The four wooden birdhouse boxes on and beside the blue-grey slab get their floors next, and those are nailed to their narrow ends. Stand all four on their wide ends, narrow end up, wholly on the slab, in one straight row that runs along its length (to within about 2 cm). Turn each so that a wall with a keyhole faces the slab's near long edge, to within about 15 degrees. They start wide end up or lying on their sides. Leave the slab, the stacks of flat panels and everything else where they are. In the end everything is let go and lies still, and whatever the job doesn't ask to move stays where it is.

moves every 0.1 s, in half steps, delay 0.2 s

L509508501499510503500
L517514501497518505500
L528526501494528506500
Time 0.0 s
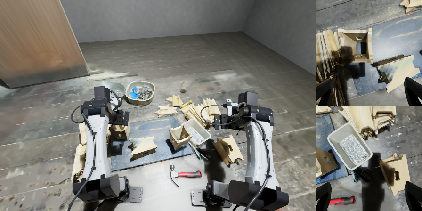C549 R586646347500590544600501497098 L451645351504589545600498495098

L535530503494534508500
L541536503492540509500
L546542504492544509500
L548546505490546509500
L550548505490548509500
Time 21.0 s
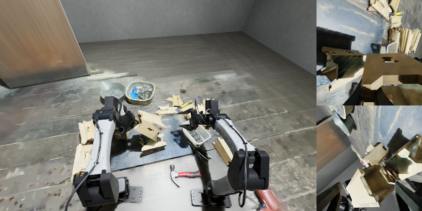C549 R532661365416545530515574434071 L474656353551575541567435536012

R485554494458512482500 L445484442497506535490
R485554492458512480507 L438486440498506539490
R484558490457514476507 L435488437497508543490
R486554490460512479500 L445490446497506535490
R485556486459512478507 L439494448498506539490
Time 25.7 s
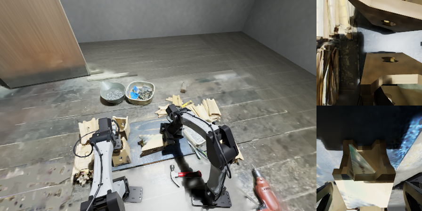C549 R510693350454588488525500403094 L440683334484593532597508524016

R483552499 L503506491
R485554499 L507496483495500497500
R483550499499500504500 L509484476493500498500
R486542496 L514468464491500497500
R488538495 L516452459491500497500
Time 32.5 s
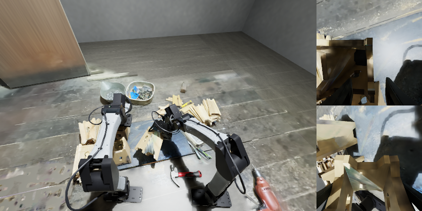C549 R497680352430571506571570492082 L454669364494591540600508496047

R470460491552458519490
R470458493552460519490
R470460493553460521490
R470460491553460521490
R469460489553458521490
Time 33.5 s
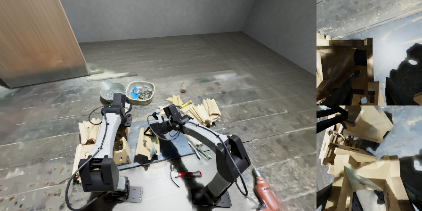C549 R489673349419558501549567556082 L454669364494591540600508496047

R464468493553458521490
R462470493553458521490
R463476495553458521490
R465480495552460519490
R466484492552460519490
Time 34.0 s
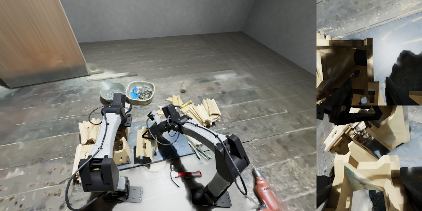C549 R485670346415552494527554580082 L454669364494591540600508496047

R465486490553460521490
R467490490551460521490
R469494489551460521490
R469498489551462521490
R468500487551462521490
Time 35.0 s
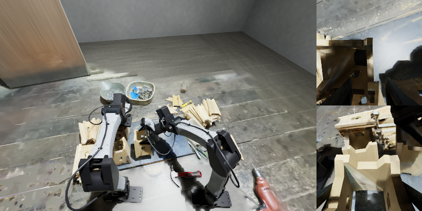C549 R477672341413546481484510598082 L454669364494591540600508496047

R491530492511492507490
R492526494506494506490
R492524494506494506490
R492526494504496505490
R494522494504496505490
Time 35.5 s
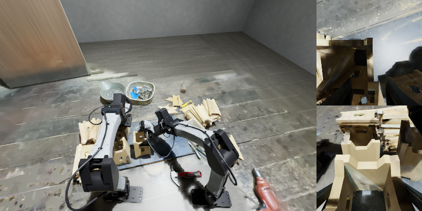C549 R476676341413545480479503598082 L454669364494591540600508496047

R494522494504496505490
R494522494501496504490
R494518494501496504490
R496516493501496504490
R496512493504496505490
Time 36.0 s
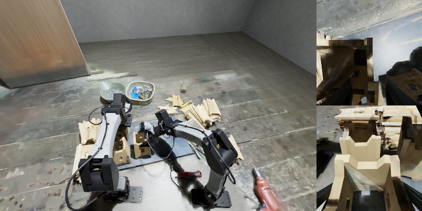C549 R476678341413545480479503598082 L454669364494591540600508496047

R496510493504496505490
R496510493504496505490
R496508493501496504490
R496508495
R497504497
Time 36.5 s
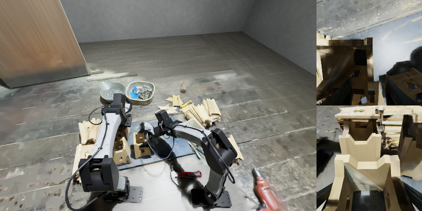C549 R476679341413544479478502598082 L454669364494591540600508496047

hold
hold
hold
hold
hold
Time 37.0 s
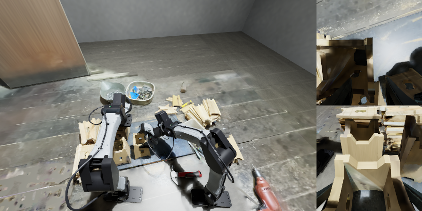C549 R476680340412543478477501597082 L454669364494591540600508496047

R500512500 L498526513504498501500
R500522500 L496550527509496501500
R500524500 L494566533509496501500
R500520500 L492568534507496502500
R501516502501500497516 L491556539507496502500
R503516501501502497516 L491552537507498502500
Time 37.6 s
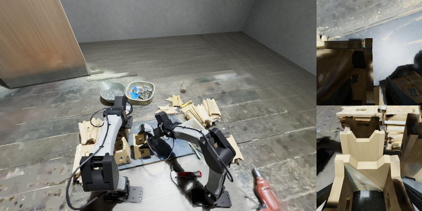C549 R475682340412542478476501597082 L454676365494591540600508496047

R504516501501500497515 L492546528
R510516499 L492540521
R523514499498500494500 L492526515504498501460
R537514503498500494500 L493518511503498501460
R558510504500498494500 L491514505503498501473
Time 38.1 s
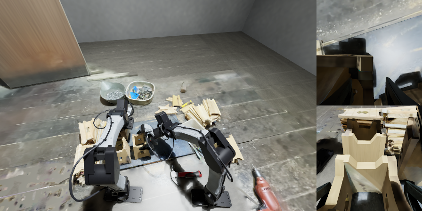C549 R475681340411541477474499597097 L453684370494591541600508496047

R576508507499498492500 L490516503501496502488
R590498513495504491500 L492512502501496502489
R595486515491506490500 L492510502501498502489
R581484509489508493500 L492508502
R568482507481510494500 L492498502
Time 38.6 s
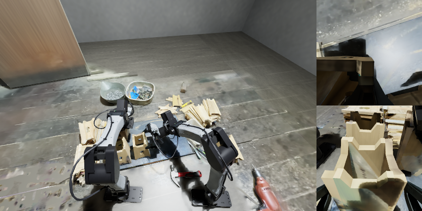C549 R485682342412540476473497596097 L454685371495591542600508496012

R556476509475512495500 L494486502
R551470515467518496500 L497462505501498497490
R547462522464522499500 L503440510504498494490
R542460526458524501494 L515424514512496484490
R540456525456526502494 L523424512515494476490
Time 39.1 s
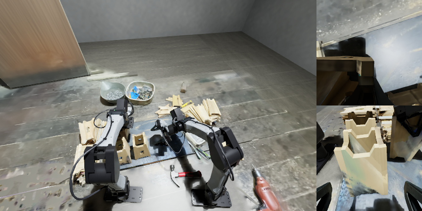C549 R495681346410539478479506597097 L454684370495591541600508496012

R541454529454526500491 L532438502516492465490
R542454531454528500494 L537442498518490458490
R545452534452528501492 L544438500522490451490
R549452535452528501494 L550434505525490448490
R550450536453526503492 L556438509526490445490
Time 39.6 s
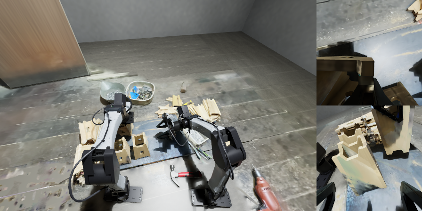C549 R502676352407531483492527596087 L458674372506589545600494499012

R550450536453526503494 L560444516526492445490
R548454533450526502492 L564452521524492444490
R548458531448526502494 L565456525523494442490
R548460531446526501492 L567456531523496440490
R550458530446526503494 L569452532523498440490
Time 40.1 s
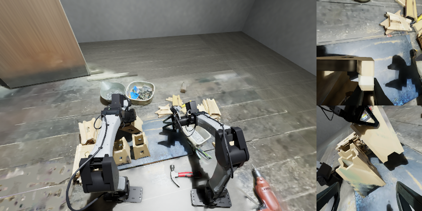C549 R511668361403524492505551586074 L468667372530579553592462505012

R548458533448524502492 L568448535523500440490
R548460531448524502494 L568444535524500439490
R548462533448524502492 L566444533522502438490
R548468531444524503494 L563442532520504439490
R550472532444526501492 L559434531520506439490
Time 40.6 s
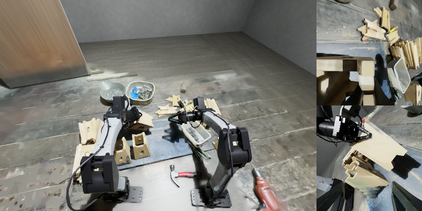C549 R519662368402519500514571569062 L478666377550564558574434508012

R549472535444526501495 L557434532518508438490
R547474535444526501500 L554436529514508439490
R546476538442526502500 L550436526512510439490
R541482537441526500500 L545430523510510440490
R540488540439526501500 L540422521510512440490
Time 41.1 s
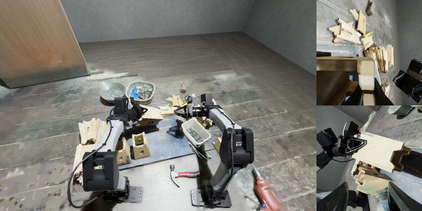C549 R527656374402516508518585549054 L485661381566544561550414508012

R534492539441526498500 L533416519510512440490
R529498537444524497500 L529418512509514443490
R523504531456520495500 L523430505511512456490
R517510526462518493500 L517434501512512465490
R514514523466518492500 L514438498514512470490
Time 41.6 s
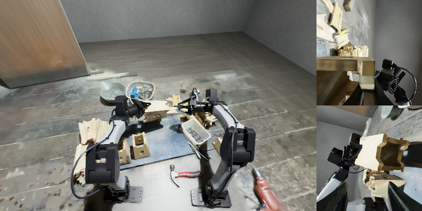C549 R532649381402516515519596521054 L491652387578519560516402511012

R511514522470518491500 L511442496513510475490
R511514522474516492500 L510450497512510477490
R511512520480514492500 L506460494512508484490
R508510518484512490500 L505462496515506487490
R506510519486512490500 L505462496515506489490
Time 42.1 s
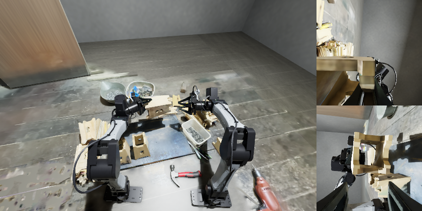C549 R533649383403518517519598507054 L493646389582506557499401511012

R504512518486512490500 L505462496517506488490
R505514515487512492500 L505466496516506491490
R505514515489510491500 L504470494516504493490
R506514513491510492500 L503472491516504497490
R506514513493508492500 L501474491516502497490
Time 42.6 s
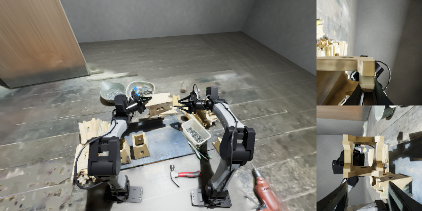C549 R533649384403519518520598503054 L493643390583500555493401510012

R506514513493508492500 L501478491514502498490
R506514511493508492500 L501480491514502498490
R505512509493508492500 L502484493513502500490
R504508505494506494500 L500488494509500501490
R503504503495504497500 L501492496
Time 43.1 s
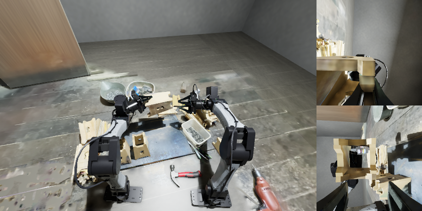C549 R533649385404521520522598502054 L494641389584497554492401507012

L499496498
L499496498
L499494498
L499494498
L499496498
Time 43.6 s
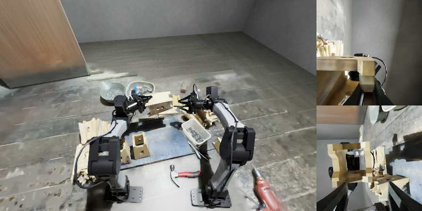C549 R534650385405523522524597499054 L494640389584496554492400505012

L499496498
L499496498
L499496498
L499496498
hold
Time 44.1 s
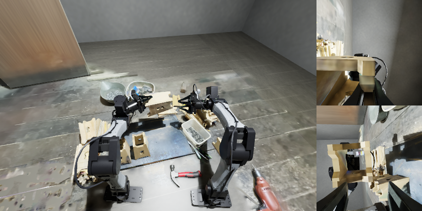C549 R534650385405523522524597499054 L494640389584495554492400504012

hold
hold
hold
R480510511503500503500
R459518522508500504500
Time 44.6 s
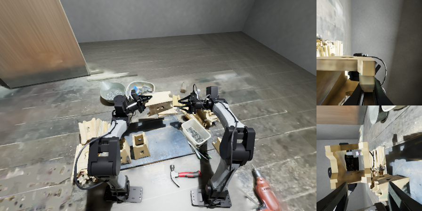C549 R534650385405523522524597499054 L494640389584495554492400503012

R441524525509500503500
R434518530511500503500
R440510534511502501500
R447506536511506501500
R450500535510506499500
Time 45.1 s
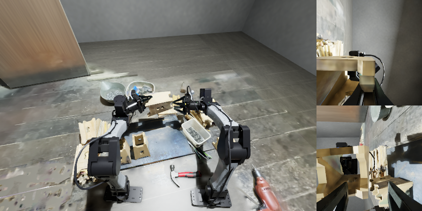C549 R525654387404521519521598500054 L494640389584496554492400504012

R450496533513504500500
R459494528510504499500
R466490526511504501500
R480482523513504500460
R490480520513506500460
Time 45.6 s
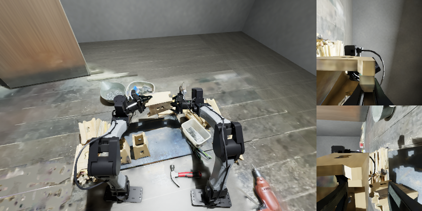C549 R515656390404520518521598502054 L494640389584496554492400504012

R494484519510506499464
R495488516508504499485
R494490515508504498488
R494488515508504498488
R496488514508504498488 L500498500499502498535
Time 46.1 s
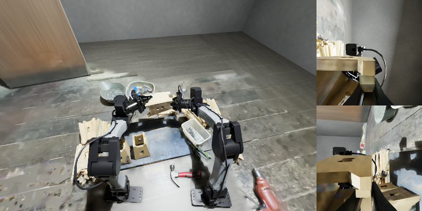C549 R513655391404519519520598504012 L494640389584496554492400504012

R495488512506504498490 L500500500499502498535
R495488512506504500490 L501498496500504500526
R495482510508502499490 L501502491
R496478508509500501490 L489502478498508501500
R497480505509500501490 L479504467498510501500
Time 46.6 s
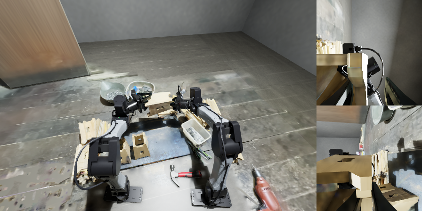C549 R513657392404520520521598503012 L494639389584495554492400503045

R499488503507500502490 L455508453498510501500
R500494500 L437518447496508499500
R500496500 L450522457494508500500
R502504499505502496490 L449524460494504500500
R503510501506504492490 L443526462494500502500
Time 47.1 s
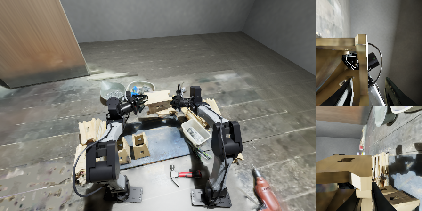C549 R513654393404519521521598507012 L486638383585493553492400501045

R503512501506504492490 L452524469494500502500
R506520494507504483490 L463520478
R508528487507506475490 L482520483494504502500
R512536479507506462490 L477524487494502502500
R516532472509506455490 L468526487495498504500
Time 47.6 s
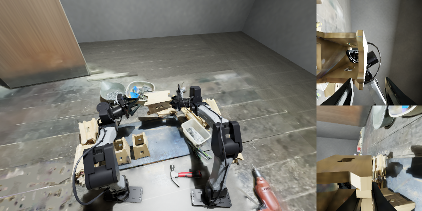C549 R513656394406523524526596510012 L476639378584494555492400500045

R524520465511504450490 L460522494495492504500
R531512458512504446490 L457520497495486504500
R540502455511502444490 L479514500496488501500
R544500454511500444490 L501510504496490501500
R549500450509498443490 L516508505496492499500
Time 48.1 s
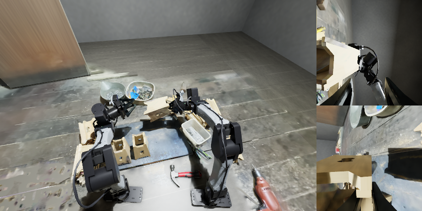C549 R515665391416547528551586510012 L470638377581495558495400498045

R552502445504498442490 L519508506496492499500
R550500440504498442490 L518510505496494499500
R546496435502498442490 L514514504494494500500
R544494429502498442490 L506520506491494499500
R542492428502498442490 L502524506491496499500
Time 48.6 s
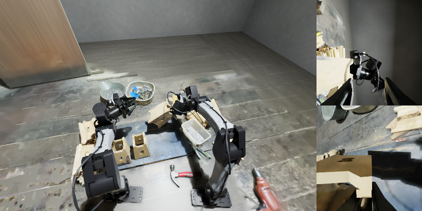C549 R521668386434568530574566513012 L472635377579493561496400494045

R537494425504500442490 L498526507489496499500
R534496424504500442490 L497528505489498499500
R527500422504502442490 L499528504489498499500
R525508420502506441490 L499526504491498499500
R509520417500506443490 L499522503491500499500
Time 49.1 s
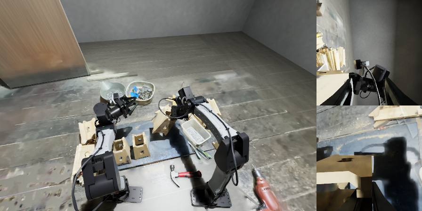C549 R523668375458585532591538517012 L473634377578493562497400493045

R498528416500508443490 L501516502
R489530421501506451490 L501510502
R491528434503506459490 L501506502
R504526454504508467490
R514534466501508472490
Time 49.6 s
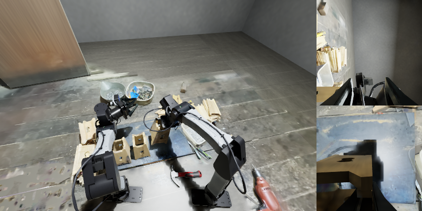C549 R514670360484592535597508524012 L473637377578495563496400497045

R519540475499506477490
R520544477498506480490
R520536483498504482490
R520532491499504485490
R522532497500506487490
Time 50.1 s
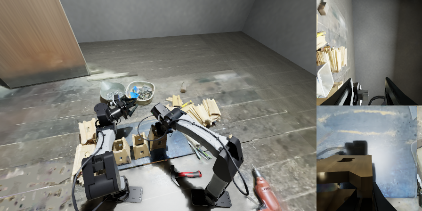C549 R510674354492593536597499525012 L473637377578495563496400497045

R526536496498506488490
R526534496498506486490
R524528496498504488490
R524526496498504488490
R525530494498504488490
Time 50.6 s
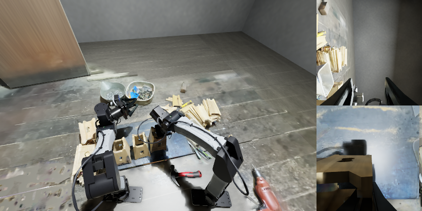C549 R510677353493593536597497525012 L473638377578496563496400498045

R525526494496504487490
R525522494498504488490
R525516494498504488490
R525516494498504488490
R525514494498504488490
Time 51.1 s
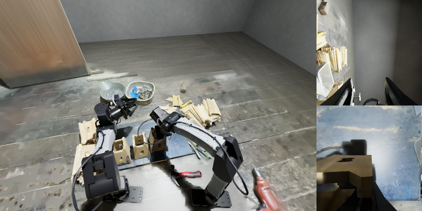C549 R510679353493593536597497525012 L473638377578496563496400498045

R525514494498504488490
R523512494496504489490
R519510494497504490490
R513506496496502495490
R509506495
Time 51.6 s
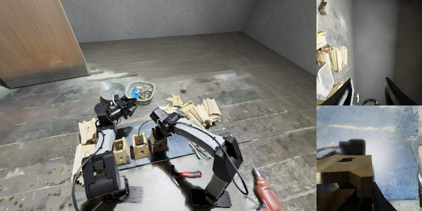C549 R512680353497593537597494524012 L473638377578496563496400498045

R505504496
R503504497
hold
hold
hold
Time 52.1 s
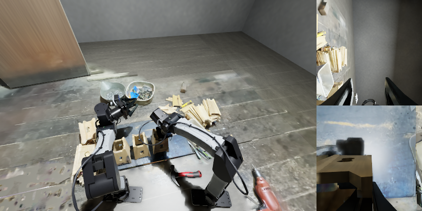C549 R513681352499594535597492524012 L473637377578495563496400498045

R499510496
R498522494
R498522494
R494512500
R494508502503500503540
R494508502503500503540
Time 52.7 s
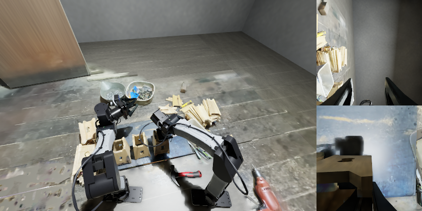C549 R514684351500594534597491524012 L473637377578495563496400498045

R496506499501502502531
R499498496
R501486489
R503474482500502500500
R505456471
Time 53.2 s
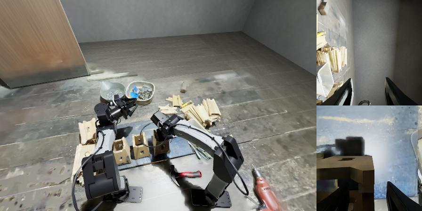C549 R514685351500594535597492523050 L473637377578495563496400498045

R509436463499500498500
R505408458501496502500
R502392455501492504500
R521406460498486507500
R541428464492484507500
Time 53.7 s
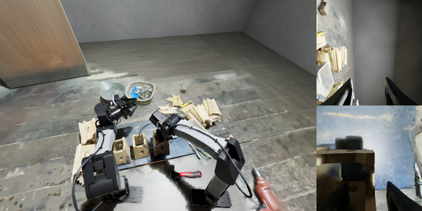C549 R514678347500594533597492524050 L473637377578495563496400498045

R570462469485482505506
R586484478483482506506
R576498482485482505500
R574506476484480503507
R570508477487478504507
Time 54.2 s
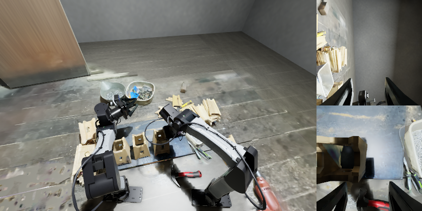C549 R524668344494595530596497528056 L473637377578495563496400498045

R575508478487480506500
R579508477487482506507
R577506477490482508507
R572510475490480508505
R573512472490482508508
